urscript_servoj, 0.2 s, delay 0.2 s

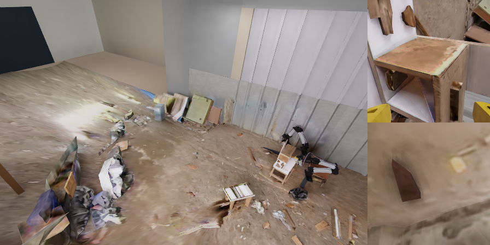R joints -47 139 62 -7 17 -99, 211 -561 -164, -13 -27 -95, 78 -62 7, 94. L joints -3 25 28 -35 18 -79, 214 200 179, 79 -35 -51, 46 -21 86, 59. Camera 1019 2453 2089, 32 -75 -58, -92 -39 0
servoj([-0.8215, 2.4271, 1.0880, -0.1185, 0.2893, -1.7283]) # right
rq_move(0) # right
servoj([-0.0579, 0.4389, 0.4882, -0.6132, 0.3111, -1.3764]) # left
rq_move(96) # left

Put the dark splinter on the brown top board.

servoj([-0.8489, 2.4897, 1.0576, -0.0468, 0.3313, -1.8474]) # right
servoj([-0.0579, 0.4389, 0.4883, -0.6117, 0.3111, -1.3765]) # left
rq_move(92) # left
